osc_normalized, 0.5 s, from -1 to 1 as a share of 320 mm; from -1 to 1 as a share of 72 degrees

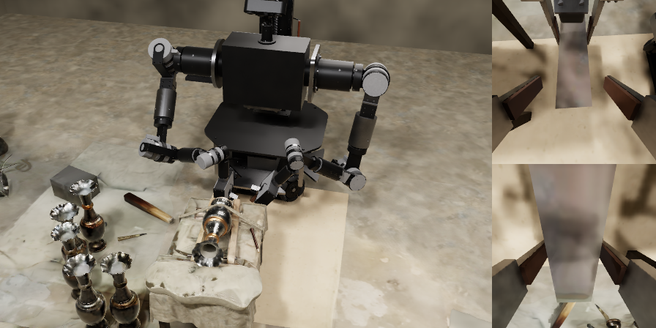R 353 -89 115, 0 -1 -100, 100 0 0, 55. L 352 21 164, 0 -59 -81, -100 0 0, 74. Camera 1856 374 1426, -80 -20 -56, -24 97 0

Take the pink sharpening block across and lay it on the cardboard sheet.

[0.000, 0.000, 0.000, 0.000, 0.000, 0.000, 0.64, -0.001, -0.058, -0.086, 0.000, 0.000, 0.008, -1.00]
